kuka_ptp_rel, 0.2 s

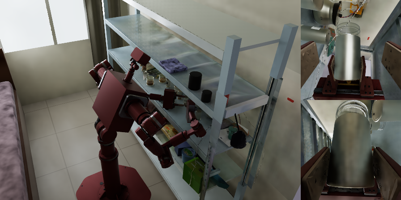R joints 149 -95 -70 -99 63 94 37, 589 -141 138, 47 87 -16, -10 -13 -99, 40. L joints 36 106 -29 -93 30 40 -140, 583 -83 137, 75 -66 -4, 14 10 99, 63. Base. Camera -419 -1361 1245, 41 72 -56, 87 -49 0

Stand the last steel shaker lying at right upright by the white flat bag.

R: PTP_REL {A1 1.39, A2 0.67, A3 -0.06, A4 3.41, A5 2.86, A6 0.76, A7 1.66}
R: GRIP(26.9)
L: PTP_REL {A1 -1.45, A2 -1.27, A3 1.10, A4 -0.12, A5 0.41, A6 0.72, A7 -2.13}
L: GRIP(61.4)
